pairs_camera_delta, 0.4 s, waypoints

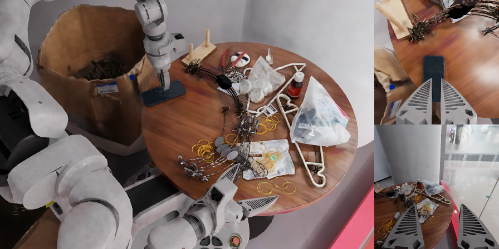R 180 154 994, 69 -30 66, 68 57 -46, 119. L -85 -149 1403, 6 58 82, 45 71 -54, 21. Camera 1104, 0 -59 -80

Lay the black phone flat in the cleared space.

L: position x=-9 y=-2 z=+6 rotation rx=-0.3 ry=-0.2 rz=+0.4 grip=+1
